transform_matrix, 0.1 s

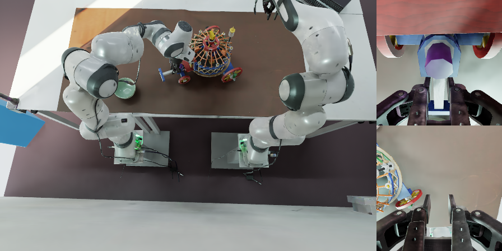R 538 -370 371, -1 -5 -100, -1 -100 5, 28. L 402 125 78, -10 24 -97, -92 -39 0, 23. Camera -219 11 1142, 25 1 -97, 3 -100 0
right matrix: 1.000 -0.013 -0.011 0.538 -0.014 -0.999 -0.052 -0.370 -0.010 0.052 -0.999 0.371; gripper: 0.028
left matrix: 0.379 -0.920 -0.096 0.402 -0.890 -0.391 0.236 0.125 -0.255 -0.004 -0.967 0.078; gripper: 0.023

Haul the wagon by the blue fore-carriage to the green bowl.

right matrix: 1.000 0.013 -0.019 0.543 0.012 -0.999 -0.045 -0.371 -0.019 0.044 -0.999 0.375
left matrix: 0.379 -0.920 -0.098 0.402 -0.890 -0.391 0.236 0.125 -0.255 -0.002 -0.967 0.078; gripper: 0.024
